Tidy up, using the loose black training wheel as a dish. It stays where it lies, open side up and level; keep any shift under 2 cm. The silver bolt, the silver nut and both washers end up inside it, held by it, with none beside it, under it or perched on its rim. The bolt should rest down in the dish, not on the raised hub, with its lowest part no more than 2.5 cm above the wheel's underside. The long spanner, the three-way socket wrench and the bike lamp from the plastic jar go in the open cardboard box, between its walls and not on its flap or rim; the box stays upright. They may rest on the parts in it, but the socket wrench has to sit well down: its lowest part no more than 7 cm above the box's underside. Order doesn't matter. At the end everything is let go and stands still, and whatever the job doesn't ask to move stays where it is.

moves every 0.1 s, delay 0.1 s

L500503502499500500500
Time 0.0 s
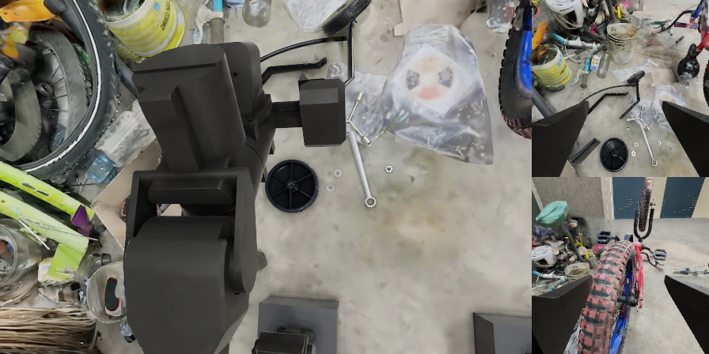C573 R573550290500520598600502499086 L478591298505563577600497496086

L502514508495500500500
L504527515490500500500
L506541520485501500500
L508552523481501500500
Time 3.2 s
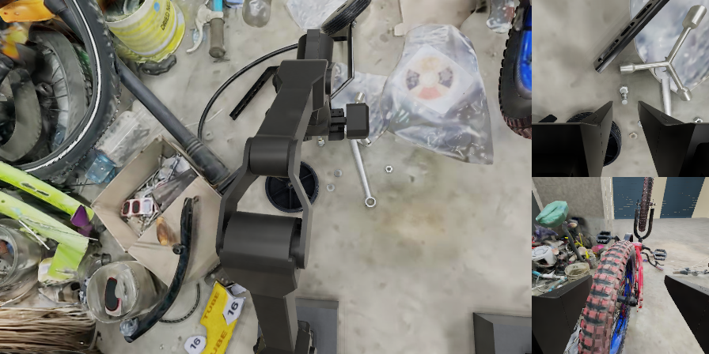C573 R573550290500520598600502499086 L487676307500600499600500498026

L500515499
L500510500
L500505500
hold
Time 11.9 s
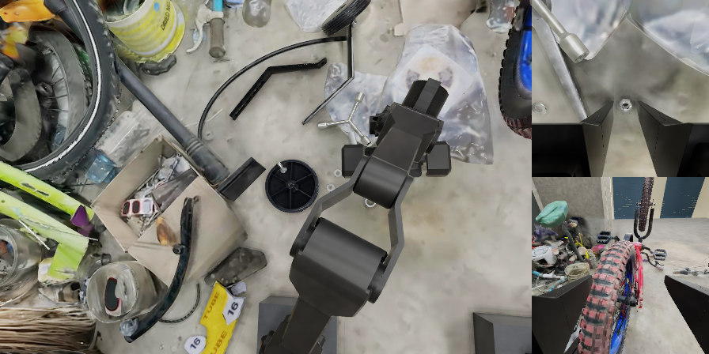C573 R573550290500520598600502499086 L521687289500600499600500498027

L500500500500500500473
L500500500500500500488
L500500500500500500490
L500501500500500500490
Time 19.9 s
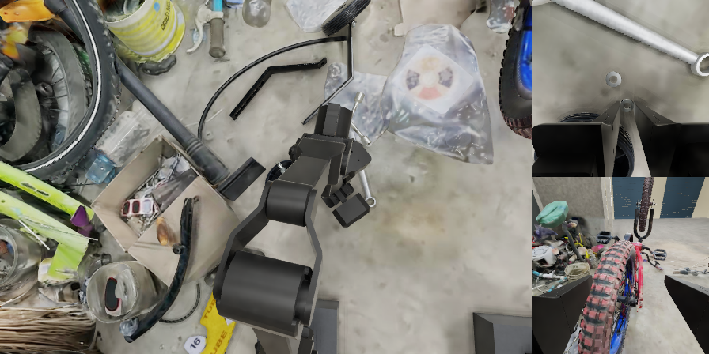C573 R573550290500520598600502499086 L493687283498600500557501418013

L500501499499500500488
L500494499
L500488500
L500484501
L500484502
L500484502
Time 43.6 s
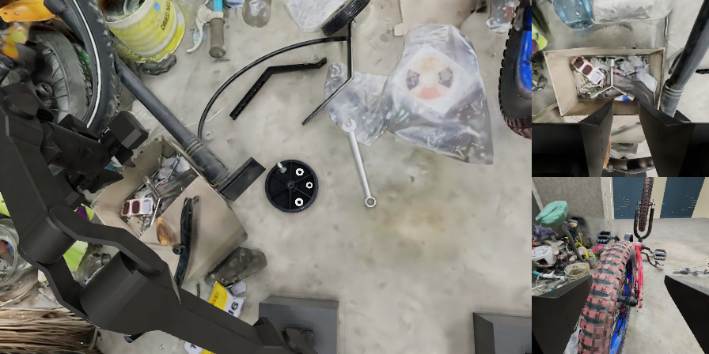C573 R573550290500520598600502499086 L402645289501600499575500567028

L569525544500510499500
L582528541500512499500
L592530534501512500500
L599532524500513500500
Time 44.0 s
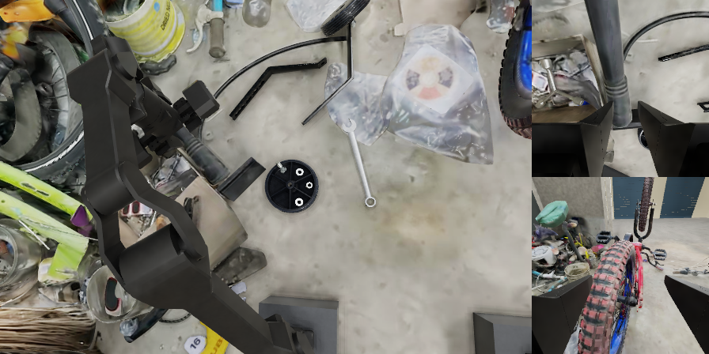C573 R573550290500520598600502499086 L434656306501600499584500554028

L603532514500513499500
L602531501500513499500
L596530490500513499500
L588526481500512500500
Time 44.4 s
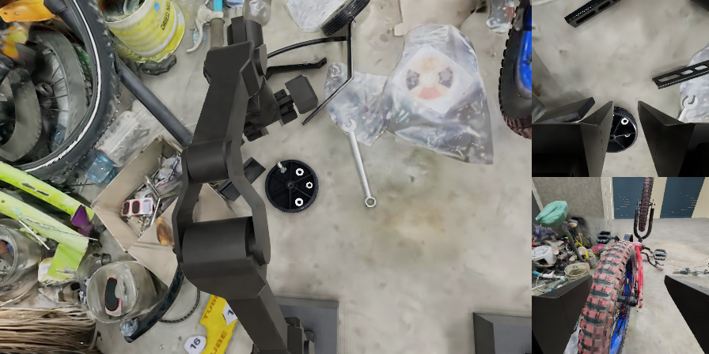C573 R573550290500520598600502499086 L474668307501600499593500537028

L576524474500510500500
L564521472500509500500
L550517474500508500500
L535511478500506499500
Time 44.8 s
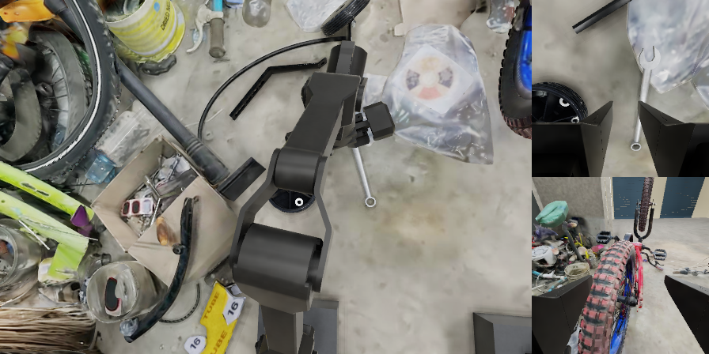C573 R573550290500520598600502499086 L501677297500600498597500524028

L520506486
L507502495
hold
hold
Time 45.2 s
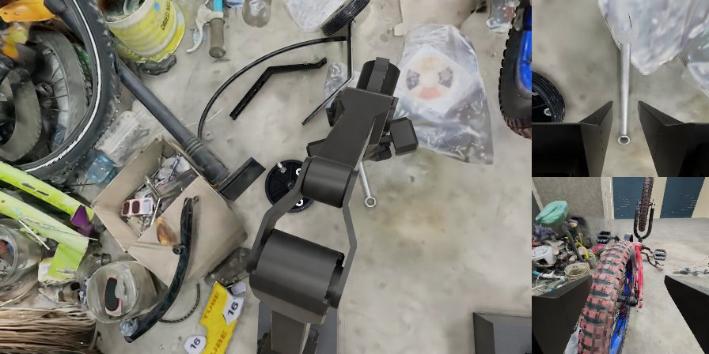C573 R573550290500520598600502499086 L506678294501600499598500522028

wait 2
L501506500
L501512500
L500515500
L500514500
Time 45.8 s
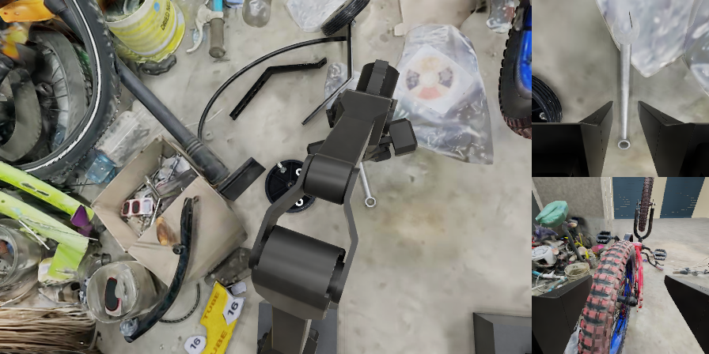C573 R573550290500520598600502499086 L506682294501600499598499522028

L500514500
L500510500
L500507499
L500507499
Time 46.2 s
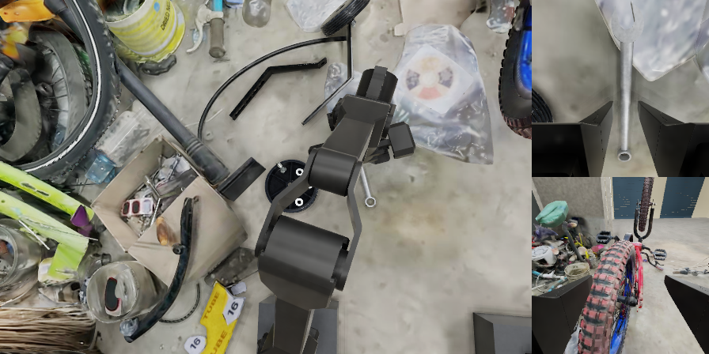C573 R573550290500520598600502499086 L506685294501600499598499522028

L500505499
L500502500
L500501500500500500472
L500501500500500500472
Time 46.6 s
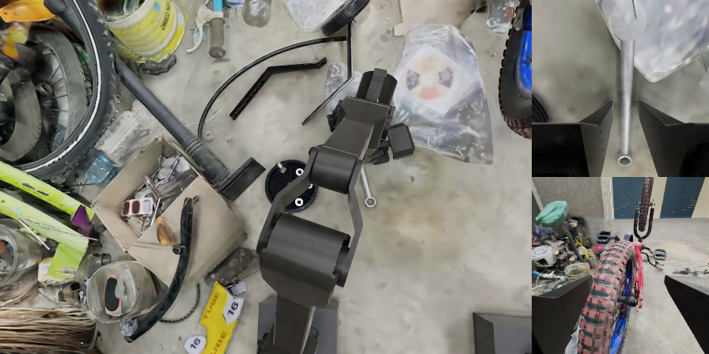C573 R573550290500520598600502499086 L506687294501600499598499522014

L500501499500500501486
L500501499500500501491
L500500499500500500491
L500500499500500500491
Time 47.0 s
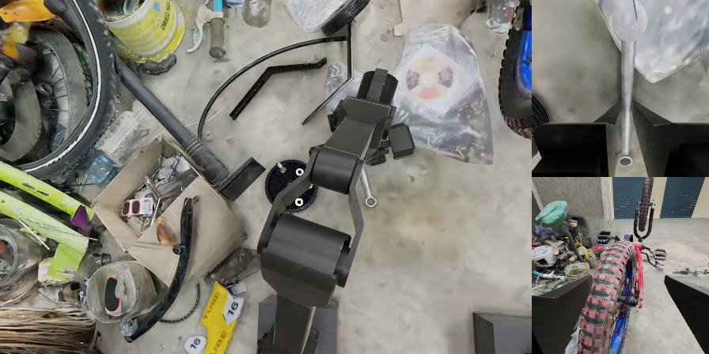C573 R573550290500520598600502499086 L506687294500600499598500522009

L500494499
L500488500
L500484501
L500483501
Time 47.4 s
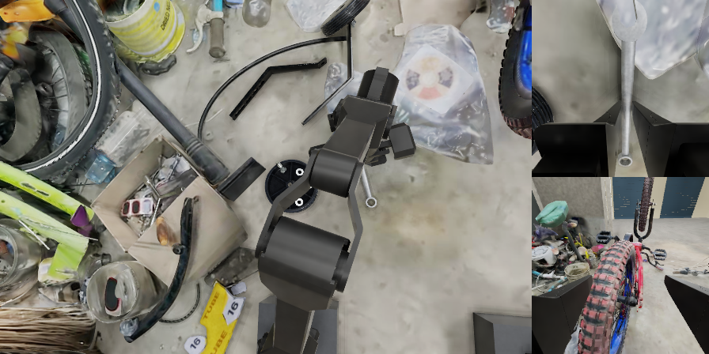C573 R573550290500520598600502499086 L506684293500600499598500522009

L500484501
L500485501
L500490502
L500496502
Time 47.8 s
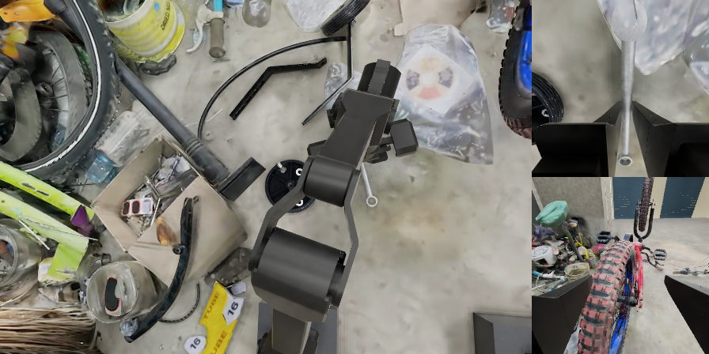C573 R573550290500520598600502499086 L506678294500600499598500522009

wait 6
L499499501
L494497504
L488495508500502500491
L480493513500504500491
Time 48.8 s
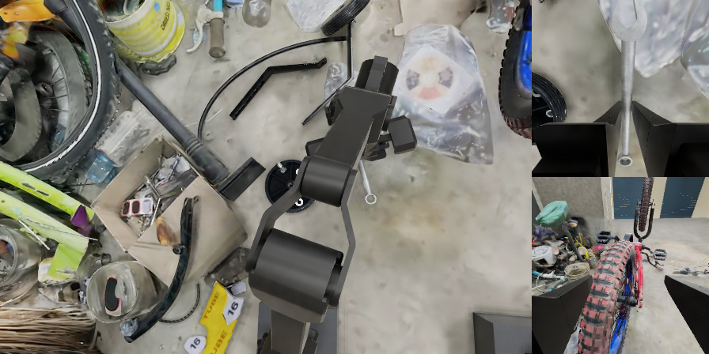C573 R573550290500520598600502499086 L504677296500600499598500521009

L473491515500505500491
L466489517500505501491
L460488518499506501491
L454486518500507501491
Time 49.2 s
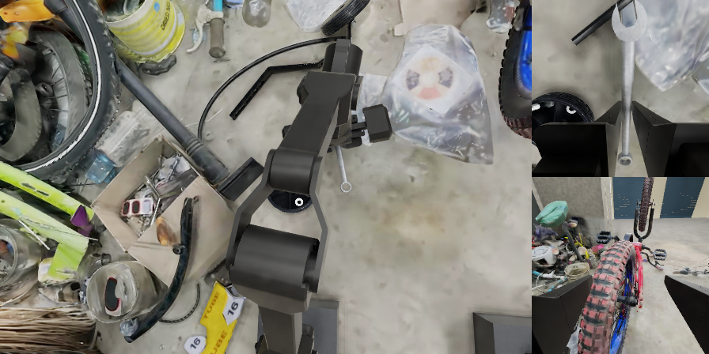C573 R573550290500520598600502499086 L491673303500600499599500514009

L448485516500507501491
L443483514500508501491
L439481511500508501491
L435481505499509501491
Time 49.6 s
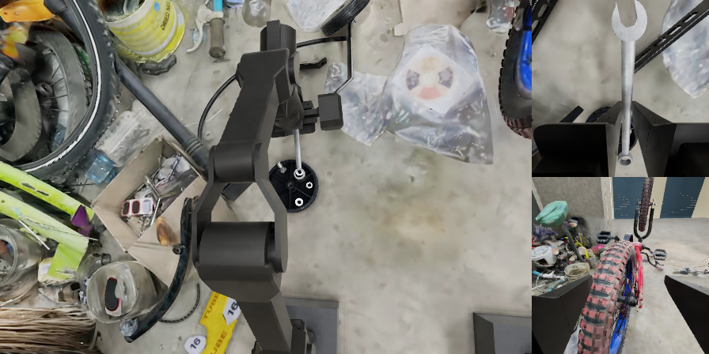C573 R573550290500520598600502499086 L470666309500600499600500503009

L432480501500509501491
L431479496500509501491
L432479491500509501491
L432479485499509501491
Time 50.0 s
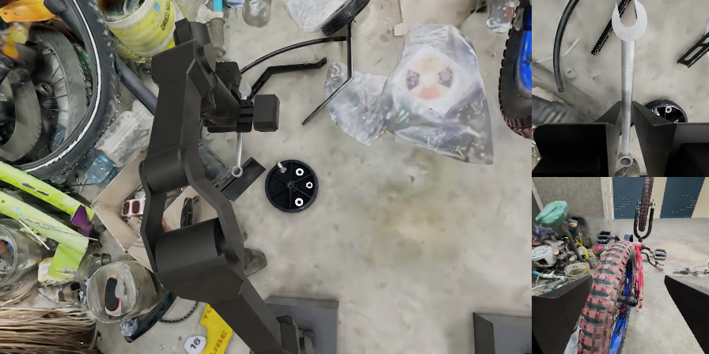C573 R573550290500520598600502499086 L442658309500600499600500491009

L434479480499509501491
L438480476499509501491
L442481473500508501491
L447482470500507500491
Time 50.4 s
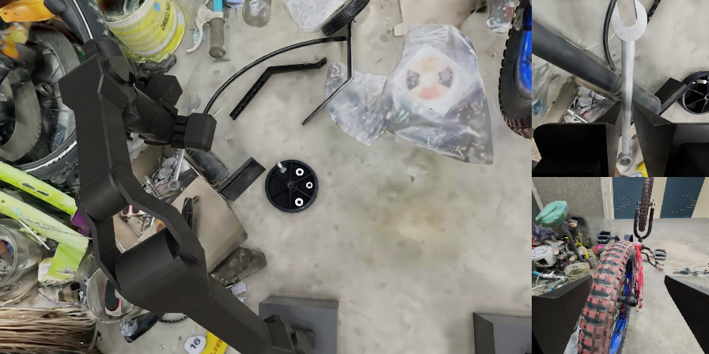C573 R573550290500520598600502499086 L417650300499600499598500479009

L453483469500507500491
L460485470499507501491
L466487472499506501491
L472489475499505500491
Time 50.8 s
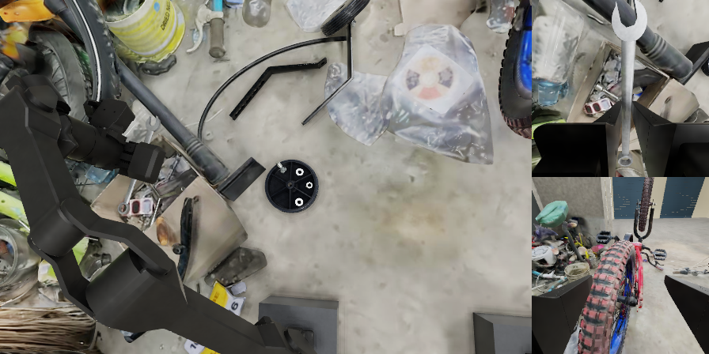C573 R573550290500520598600502499086 L401644289499600499595501470009

L478491479499504500491
L484494484
L491496491500502500491
L497499496
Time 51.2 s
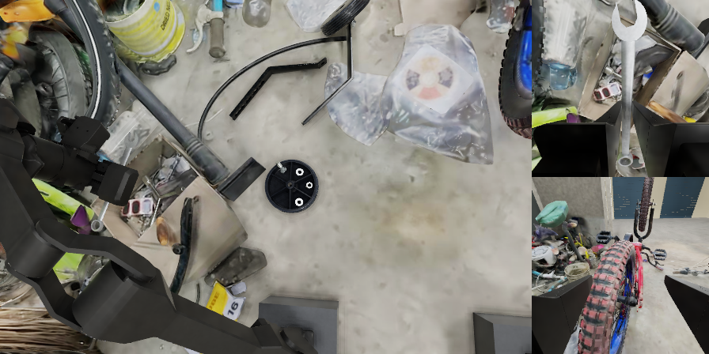C573 R573550290500520598600502499086 L394641282499600498594500467009

hold
hold
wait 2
L499508501
L495527503
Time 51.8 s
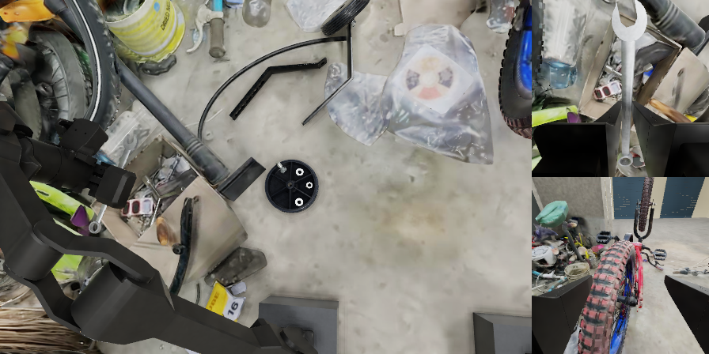C573 R573550290500520598600502499086 L394642282499600498594500466009

L494551505
L496568504
L500570501
L502559497
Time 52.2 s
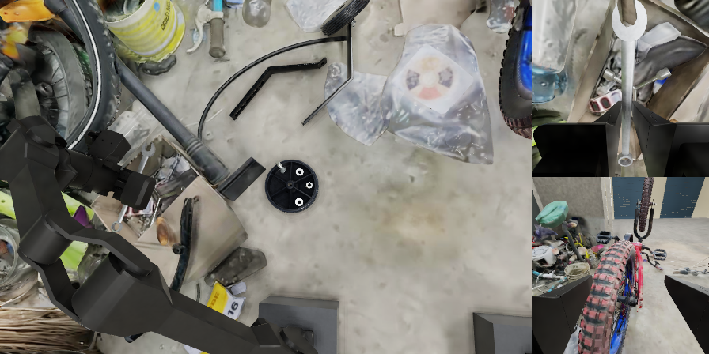C573 R573550290500520598600502499086 L393665283499600498594500466009

L503539496
L502516499
L500502500
hold
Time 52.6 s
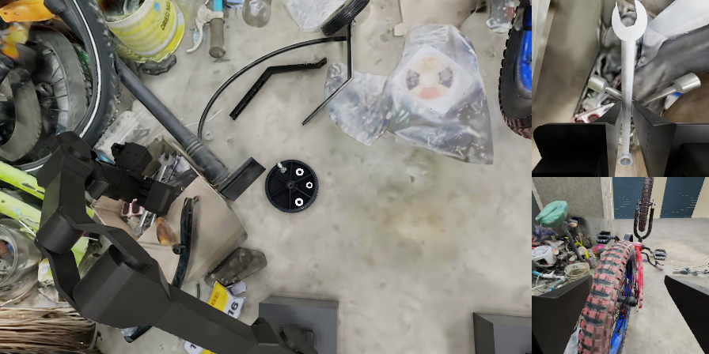C573 R573550290500520598600502499086 L393675282499600498594500466009

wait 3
L500500500500500500517
L500500500500500500517
L500500500500500500516
hold
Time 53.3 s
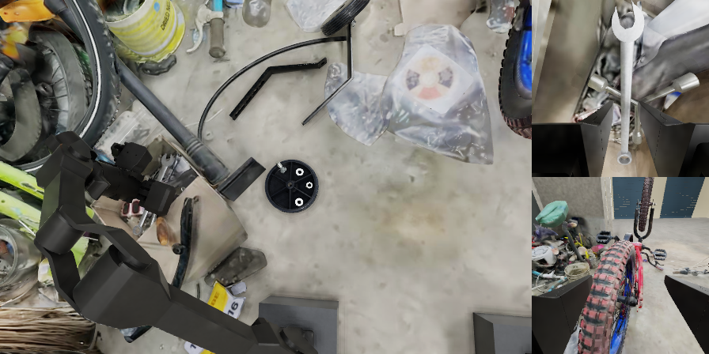C573 R573550290500520598600502499086 L393675282499600498594500466027

hold
hold
hold
hold
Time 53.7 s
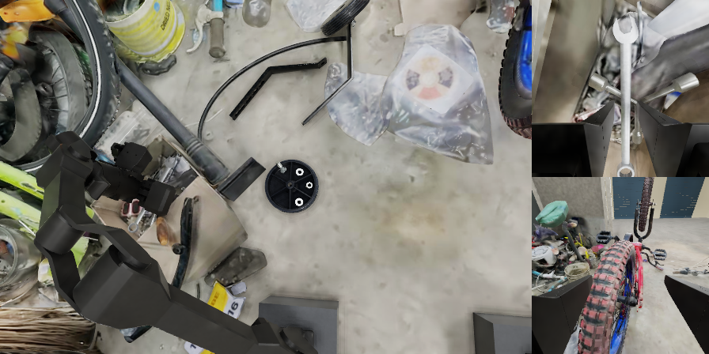C573 R573550290500520598600502499086 L393675282499600498594500466026

hold
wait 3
L500494501
L498478502
L498458502
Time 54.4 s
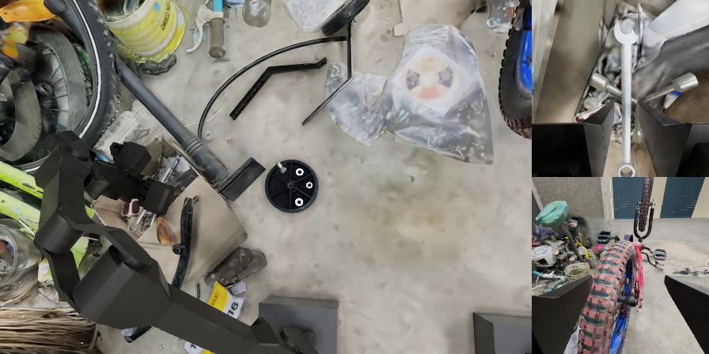C573 R573550290500520598600502499086 L393672283499600498594500466026

L499444501
L502441499
L504449496
L504466496
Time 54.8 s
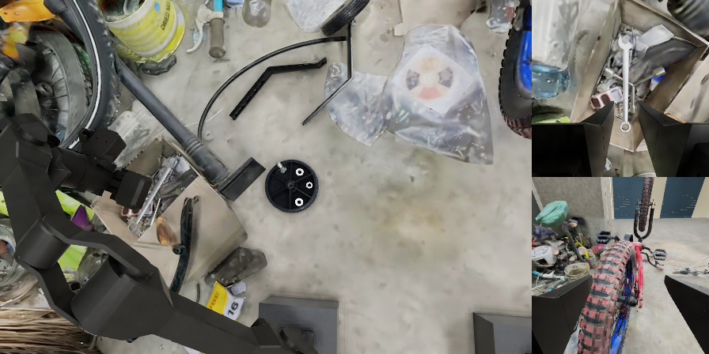C573 R573550290500520598600502499086 L393649282499600498594500466026

L502486498
L501498500
hold
hold
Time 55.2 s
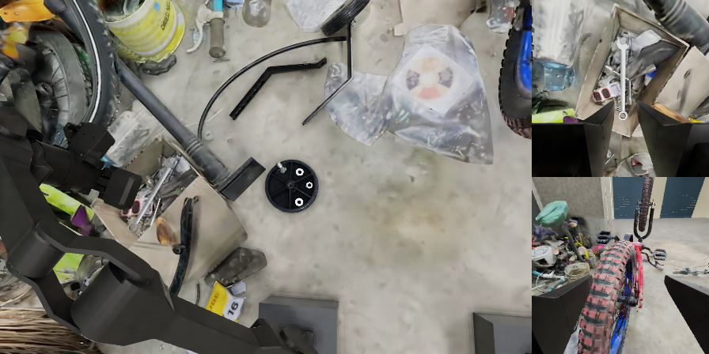C573 R573550290500520598600502499086 L394646282499600498594500466026

hold
L497501493500499500500
L488502473500496500500
L479504448499493499500
L476505427498491498500
L481506416498490497500
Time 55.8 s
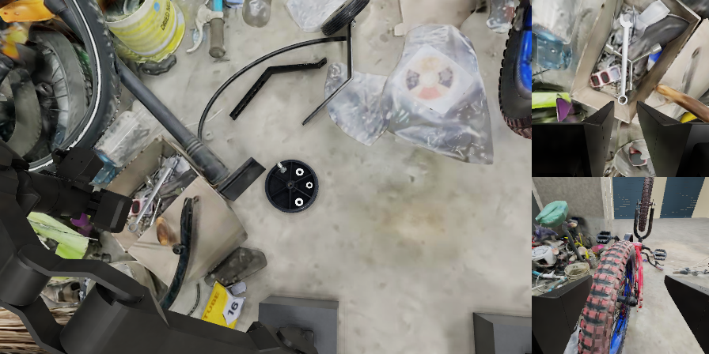C573 R573550290500520598600502499086 L387647264501600497597498474026

L489506413499489497500
L497506421500490497500
L503506437500492497500
L505504462500495498500
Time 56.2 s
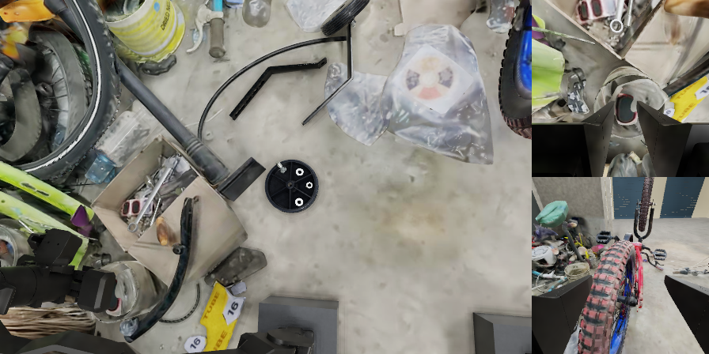C573 R573550290500520598600502499086 L384649232506600497599494487026

L503502485
L501500498
hold
hold
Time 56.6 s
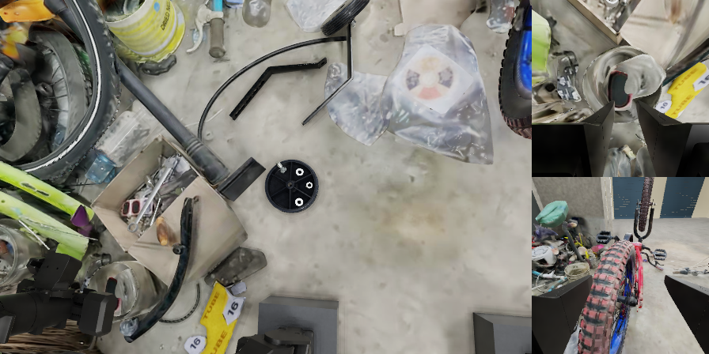C573 R573550290500520598600502499086 L384649229506600498599493489026

hold
hold
L499506500500500500525
L498512500499500500525
L499516501500501500513
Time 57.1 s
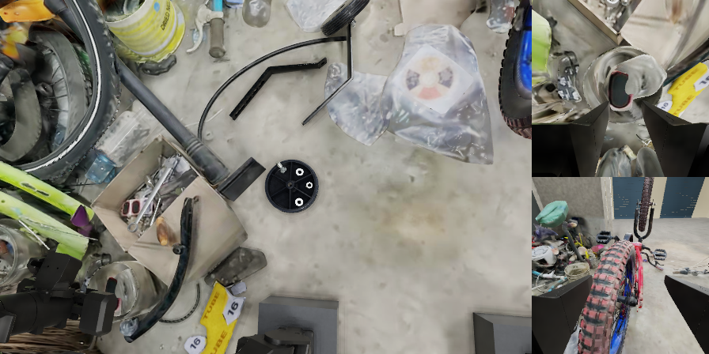C573 R573550290500520598600502499086 L384651229506600498599494489054

L499516500
L498515500
L499511500
L500511500
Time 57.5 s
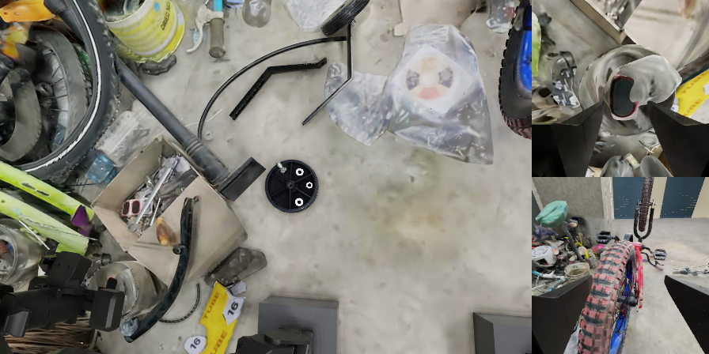C573 R573550290500520598600502499086 L383657229506600498599494489050

L500514500
L500516500
L500511500
L501505500
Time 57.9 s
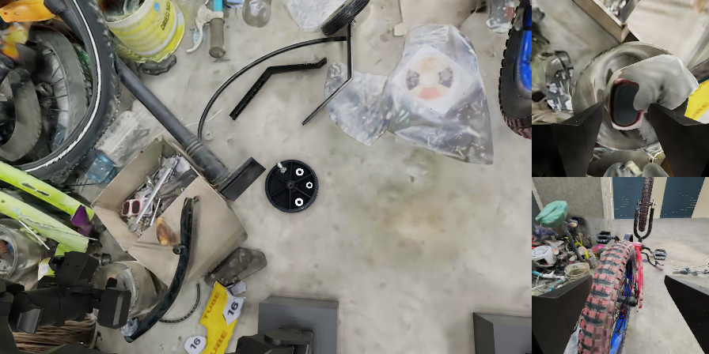C573 R573550290500520598600502499086 L383662229506600498599494489050

hold
L501501500499500500495
L501501499499500500495
L501501500500500499492
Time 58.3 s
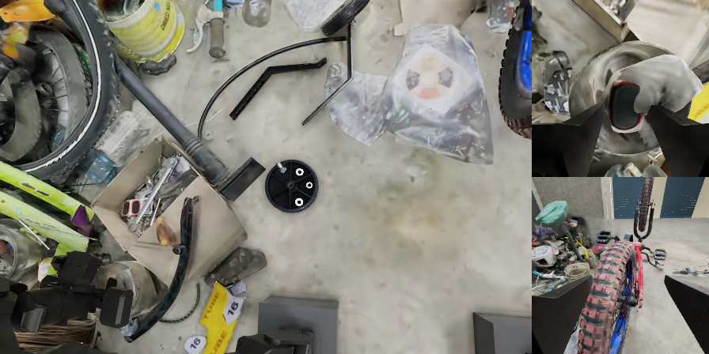C573 R573550290500520598600502499086 L384662229506600497599494488042

L499500499500500500492
L500500500500500500495
L500500500500500500492
L500500500500500500495
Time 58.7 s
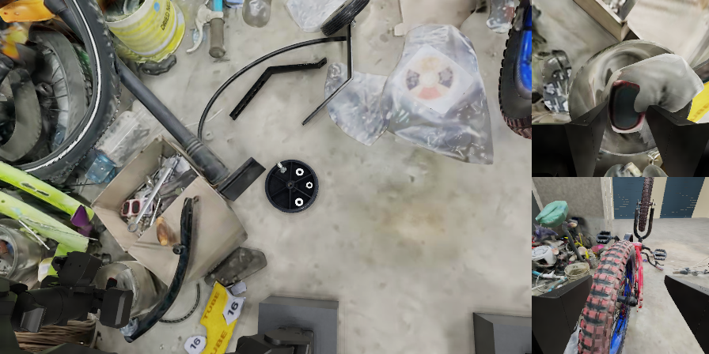C573 R573550290500520598600502499086 L383662229506600497599494489040

L500500500500500500495
L500494501500500500506
L500488500
L500484500
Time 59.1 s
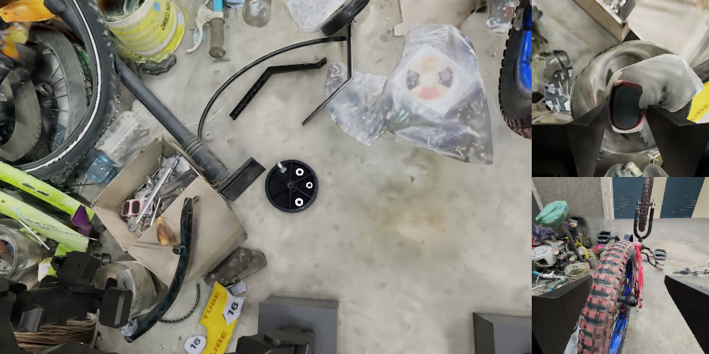C573 R573550290500520598600502499086 L383660229506600497599494488039

L500484500
L500485500
L500487500
L500487500
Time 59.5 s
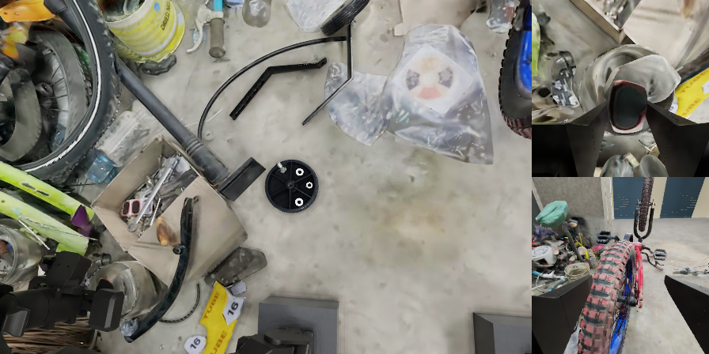C573 R573550290500520598600502499086 L384654229506600497599493488039

L500486500
L500485500
L500484500
L500484500
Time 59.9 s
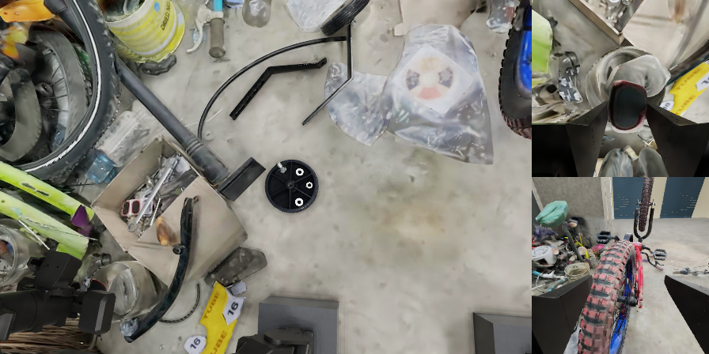C573 R573550290500520598600502499086 L384649229506600497599493488039

L500486500
L500493500
hold
hold
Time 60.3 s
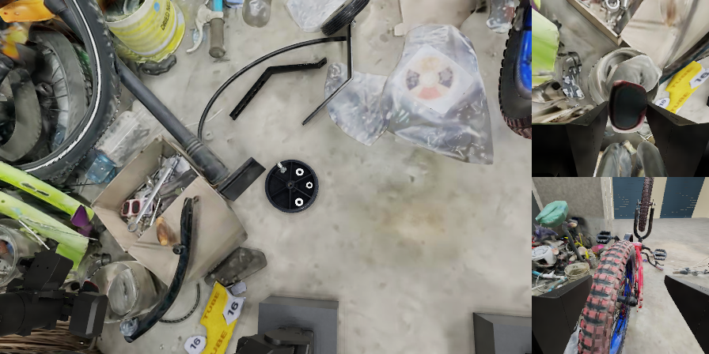C573 R573550290500520598600502499086 L384645229506600497599493488039

hold
L498498505500502500500
L492496521500506501500
L488494542500511502500
L488492560501516503500
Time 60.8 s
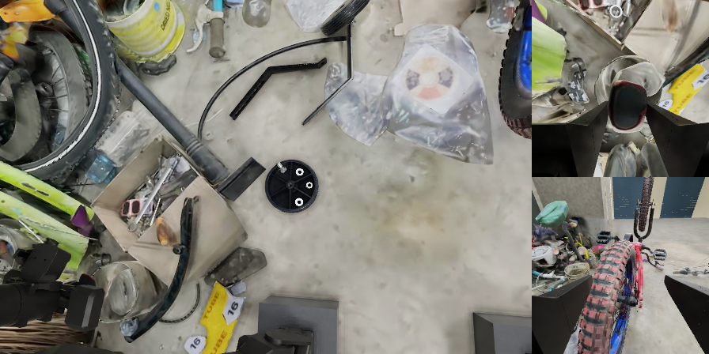C573 R573550290500520598600502499086 L381644237504600497598495481039

L493491571501518503500
L498492575501519503500
L504494570501517503500
L508496556501514502500
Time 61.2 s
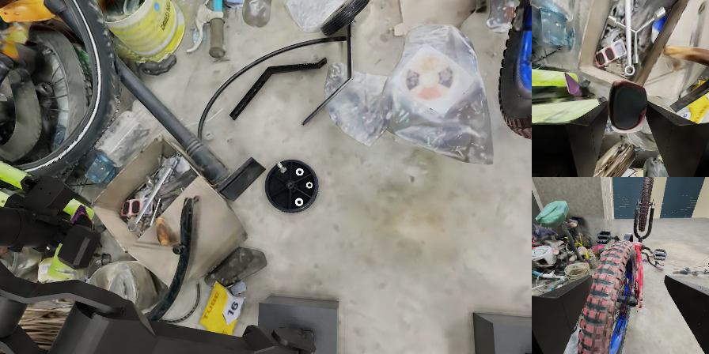C573 R573550290500520598600502499086 L381641267500600498590499457039

L507498534501509501500
L503500513501503500500
L500501502
hold
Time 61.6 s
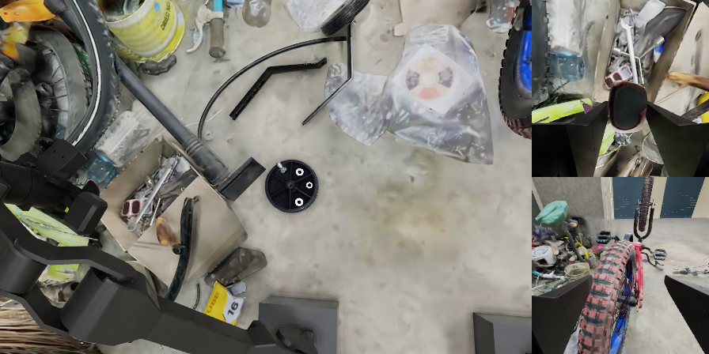C573 R573550290500520598600502499086 L383641275499600499587500450039

hold
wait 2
L499508502
L495527504
L491551507
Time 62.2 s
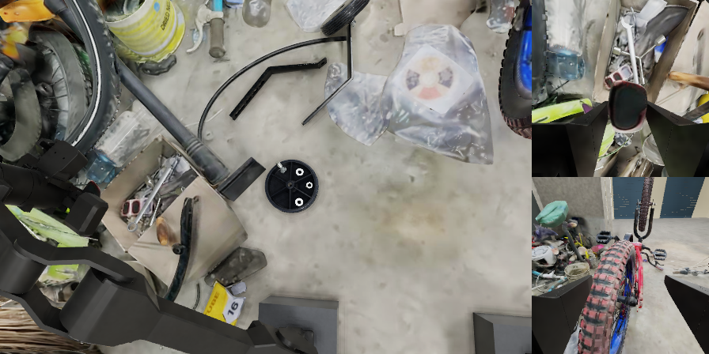C573 R573550290500520598600502499086 L382645275499600499587501450039

L492568507
L496572504
L500562501
L502540500
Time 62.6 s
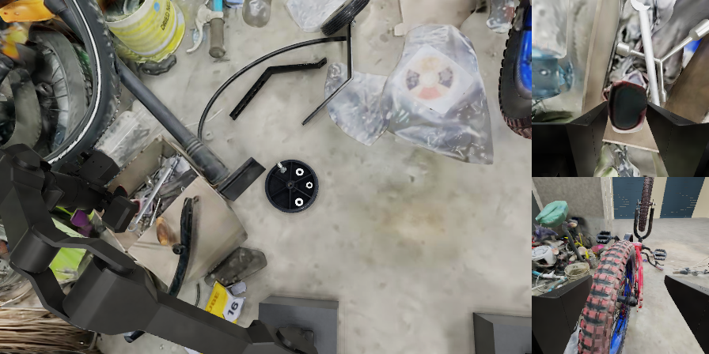C573 R573550290500520598600502499086 L380672277499600499587500450039

L501517500
L500503500
hold
hold
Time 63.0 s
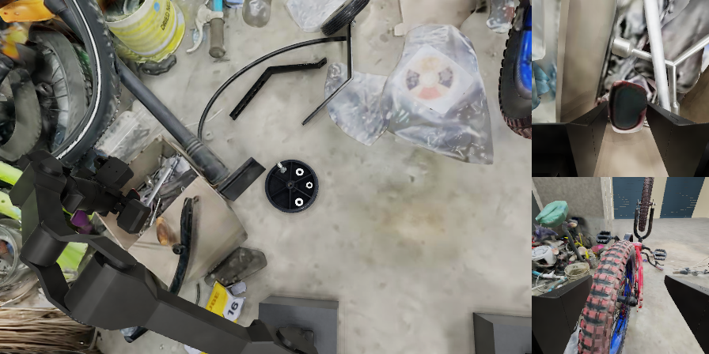C573 R573550290500520598600502499086 L381676277499600499587500450039

hold
L500500500500500500514
L500500500500500500509
hold
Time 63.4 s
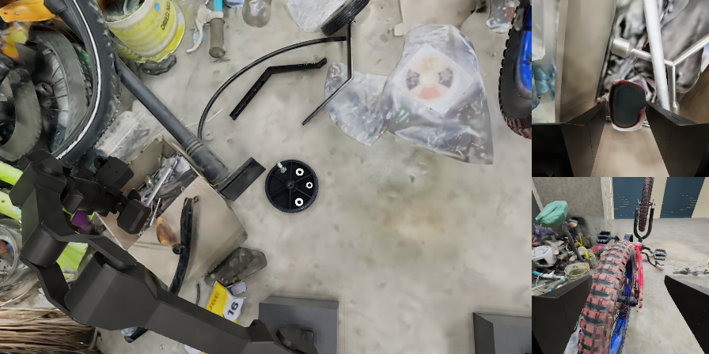C573 R573550290500520598600502499086 L381676277499600499587500450053

L500500500500500500495
hold
hold
hold
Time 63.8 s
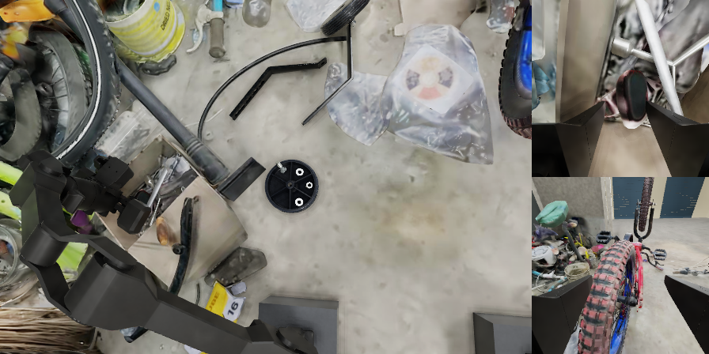C573 R573550290500520598600502499086 L381676277499600499587500450047

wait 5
L499492501
L499471500
L501447498
L505433495
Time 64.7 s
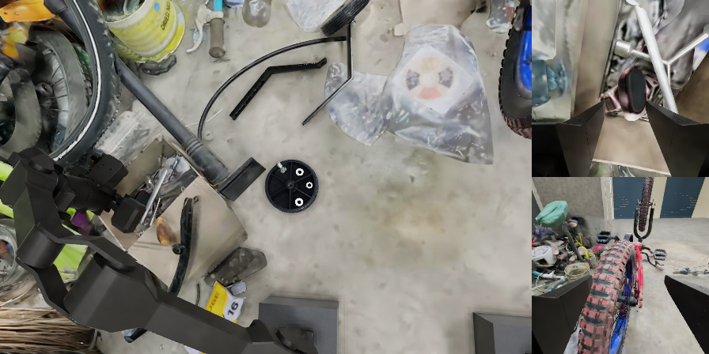C573 R573550290500520598600502499086 L381665277499600499587500450047

L508437494
L507457494
L503482497
L501497499
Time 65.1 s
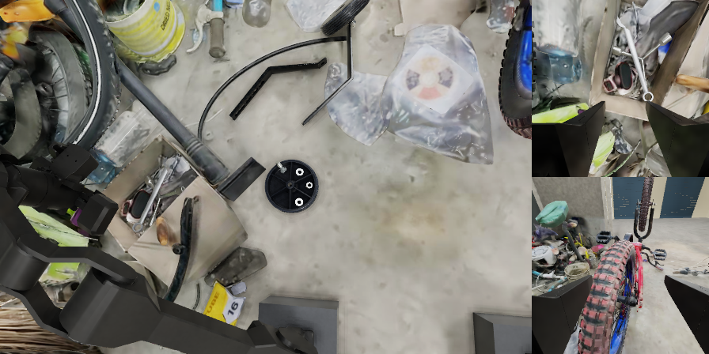C573 R573550290500520598600502499086 L383647275499600499587500450047

hold
hold
hold
hold
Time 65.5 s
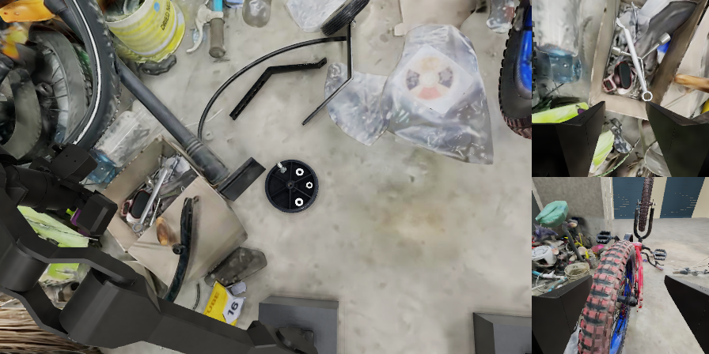C573 R573550290500520598600502499086 L383647275499600499587500451047

hold
hold
hold
hold
